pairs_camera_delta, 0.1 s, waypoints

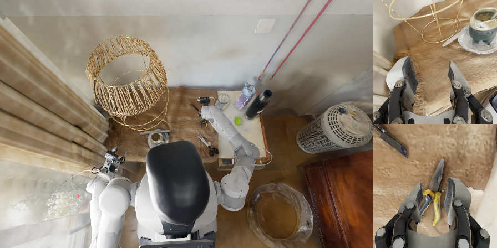R 137 -62 1350, -3 2 100, 100 -2 3, 36. L -390 155 1127, 34 -77 54, 89 45 8, 52. Camera 1268, 1 -35 -94

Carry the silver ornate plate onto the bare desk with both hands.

R: position x=-10 y=-1 z=-32 rotation rx=+0.5 ry=+0.1 rz=+0.0 grip=+1 | L: position x=+10 y=+1 z=+16 rotation rx=+4.5 ry=-4.9 rz=+12.3 grip=-28
